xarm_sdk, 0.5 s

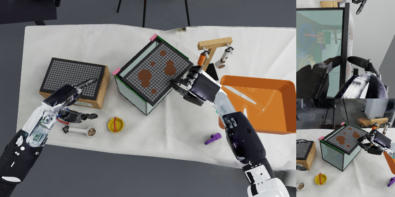R 453 -50 141, 30 94 -16, 4 16 99, 5, tips 20 8 146, 12 43 143, 0 30 93, -13 21 91, -33 33 92. L 383 177 124, 34 -86 -38, 81 5 59, 94, tips 17 -30 146, 27 88 135, 28 31 78, 40 30 74, 52 31 72. Camera 143 -19 770, 37 5 -93, 12 -99 0
right.set_servo_cartesian([453.3, -50.0, 140.5, 99.3, 0.3, 162.3])
right.set_gripper_position(49)
right.move_thumb(20.4, 8.1, 146.5)
right.move_index(12.3, 42.7, 142.5)
right.move_middle(-0.2, 29.8, 92.7)
right.move_ring(-13.2, 20.6, 91.1)
right.move_little(-33.4, 32.7, 92.3)
left.set_servo_cartesian([382.6, 176.9, 124.1, 123.0, 45.4, 46.2])
left.set_gripper_position(850)
left.move_thumb(17.0, -30.1, 145.9)
left.move_index(26.9, 88.1, 135.0)
left.move_middle(28.1, 31.4, 78.4)
left.move_ring(39.8, 30.2, 74.4)
left.move_little(51.6, 31.5, 72.3)

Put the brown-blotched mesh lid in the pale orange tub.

right.set_servo_cartesian([439.2, -70.1, 180.1, 100.4, 2.0, 158.6])
right.set_gripper_position(0)
right.move_thumb(20.4, 7.6, 146.6)
right.move_index(12.3, 42.9, 142.7)
